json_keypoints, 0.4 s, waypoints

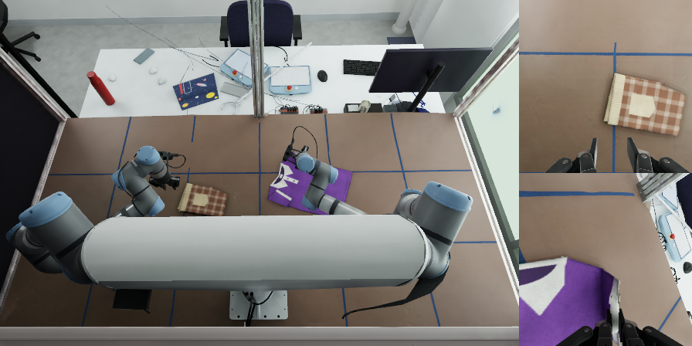R 661 -232 74, 59 -5 -80, 73 -39 56, 12. L 424 416 218, 0 0 -100, -1 -100 0, 44. Camera -163 -26 1544, 44 1 -90, -1 -100 -2
{"right": {"points": [589.8, -226.6, 170.4, 649.3, -225.9, 65.0, 672.5, -238.5, 82.8]}, "left": {"points": [424.2, 416.8, 337.6, 423.7, 384.2, 217.7, 424.3, 448.4, 217.5]}}

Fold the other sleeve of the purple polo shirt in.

{"right": {"points": [556.9, -210.5, 145.8, 637.5, -218.8, 56.6, 650.0, -225.4, 70.8]}, "left": {"points": [424.1, 416.6, 337.5, 423.6, 384.3, 217.6, 424.3, 448.2, 217.4]}}
